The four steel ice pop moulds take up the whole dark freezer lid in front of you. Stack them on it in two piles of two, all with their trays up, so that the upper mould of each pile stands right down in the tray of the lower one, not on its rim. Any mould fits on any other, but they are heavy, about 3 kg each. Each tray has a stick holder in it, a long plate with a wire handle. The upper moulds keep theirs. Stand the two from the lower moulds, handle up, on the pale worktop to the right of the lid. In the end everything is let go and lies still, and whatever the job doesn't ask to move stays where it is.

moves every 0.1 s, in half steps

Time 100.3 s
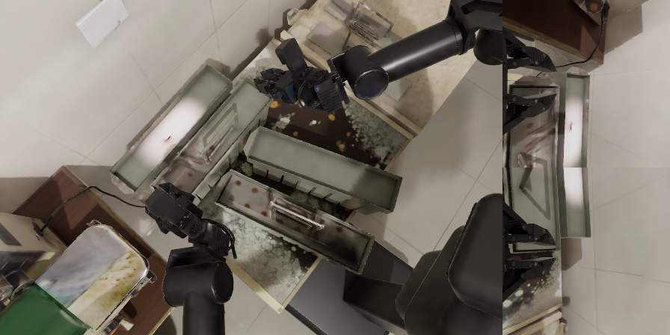C574 R506709376443565550566501575024e622636356 L437711290436562546559500581044e492654177

R499532499 L500530497
R500530497 L503528497
R501526499 L504524502
R500522500 L503520503
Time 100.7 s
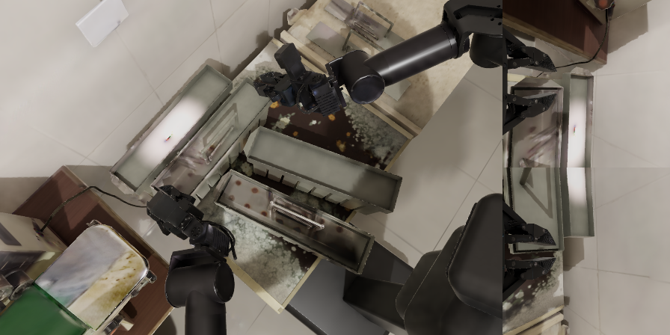C574 R506714376443565550567501575024e621638356 L437715290436562546559500581044e492656177

R501520499 L501518501
R500518497 L501516501
R499516499 L501514501
R500512497 L504510502
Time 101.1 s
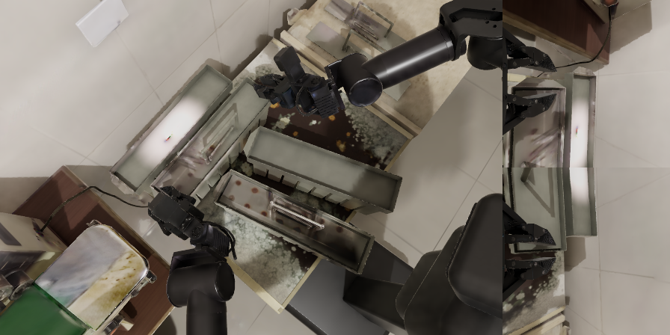C574 R506717376443565550567501575024e620639356 L437718290436562546559500581044e492657178

R501512499 L504510502
R500514500 L503512503
R501514499 L503512503
R500508497 L501508501
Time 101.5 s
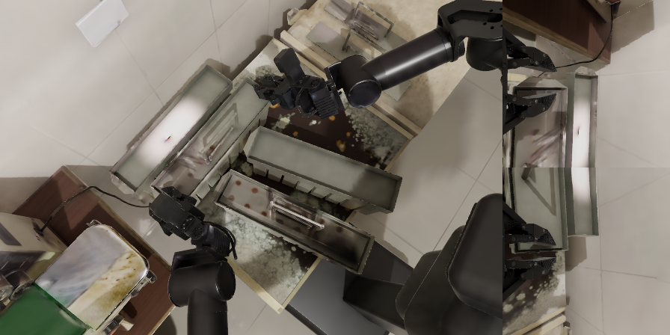C574 R506718376443565550567501575024e620640355 L437719290436562546559500581044e493657178

R499504499
hold
hold
hold
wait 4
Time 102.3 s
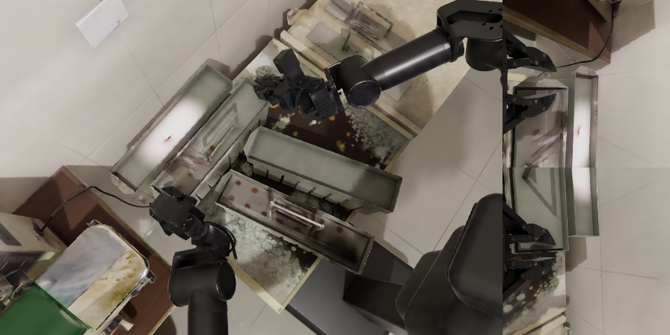C574 R506718376443565550566500575024e620640355 L437719290436562546559500581044e493658178

R500504500500500500477 L501502501500498500460
R499508499500500500477 L503504503500498500460
R499508499500500500484 L504504502499500499466
R499506496 L500502497499500499485
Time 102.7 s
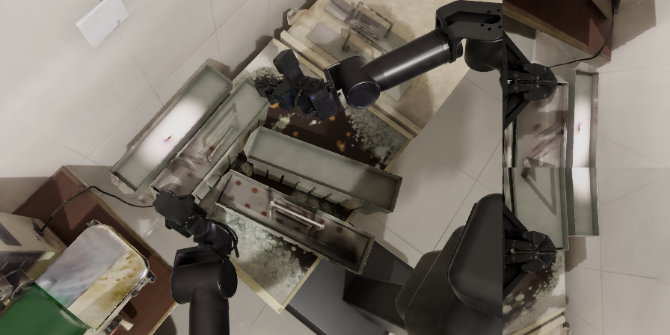C574 R505719376443565550566500575005e620640355 L438720292437562547559499580003e493658179

R502506496 L493502490
R502506496 L493502490
R502506496 L493502490
R502506496 L493502493
R503506497 L493502493
R503506497 L495502491
R502506496 L495502491500498500540
R502506496 L493502493500498500540
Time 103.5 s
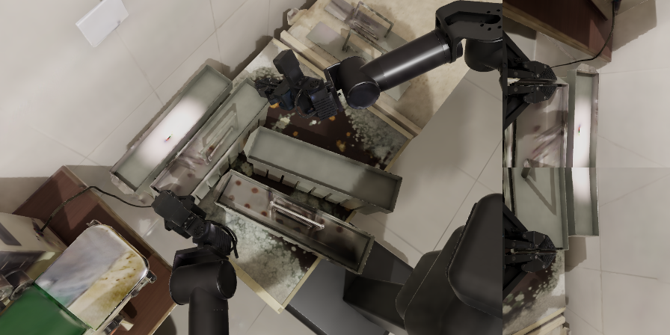C574 R505719376443565550566500575005e619640355 L438720290437562546559500581018e493658179

R503504497 L496502496500498500540
R503506497 L504498504500500500537
R503506497 L507498507500502500526
R503504497 L504498504500502500515
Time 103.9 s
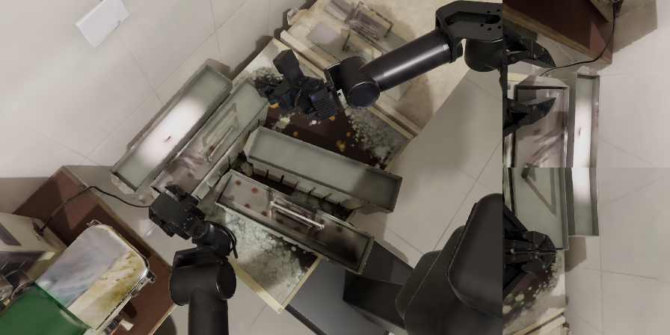C574 R505719376443565550566500575005e620640355 L437720290437562546558500581062e493658179

R502506496 L501496504500500500506
R502506496 L500498503
R503506497
R503506497
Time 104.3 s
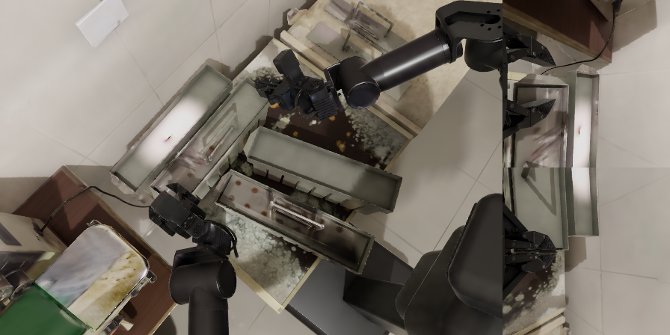C574 R505719376443565550566500575005e620640355 L438720291437562546558500581065e493658179

R502506496
R502506496 L502494496
R503506497 L506488495
R503506497 L512470489
R502504496 L516458485
